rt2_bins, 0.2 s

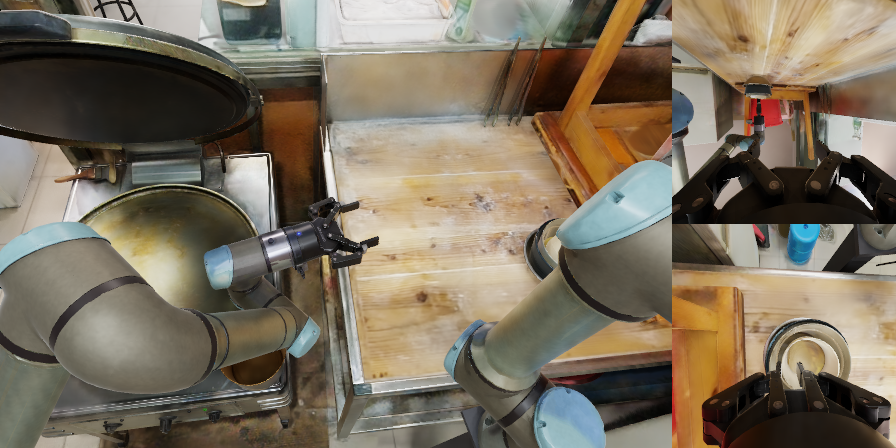R 335 -744 140, 1 7 -100, 12 99 7, 27. L 438 -210 238, 14 -99 0, 99 14 0, 88. Camera 6 1 940, 52 -17 -83, -25 -97 5

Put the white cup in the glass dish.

0 128 127 136 128 128 128 173 128 128 128 128 128 128 0
